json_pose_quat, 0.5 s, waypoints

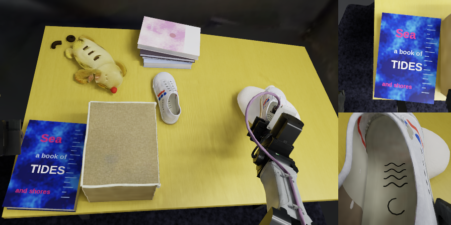R 365 -439 172, 71 -44 -55, -50 -87 5, 65. L 271 278 306, 47 1 -88, 3 -100 1, 90. Camera 1 2 853, 51 -15 -84, -8 -99 14
{"right": {"position": [0.365, -0.439, 0.172], "rotation": [0.142, 0.854, -0.215, 0.452], "gripper": 0.065}, "left": {"position": [0.271, 0.278, 0.306], "rotation": [0.001, -0.970, -0.014, -0.244], "gripper": 0.090}}

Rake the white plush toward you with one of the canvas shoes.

{"right": {"position": [0.364, -0.444, 0.199], "rotation": [0.157, 0.838, -0.218, 0.475], "gripper": 0.026}}
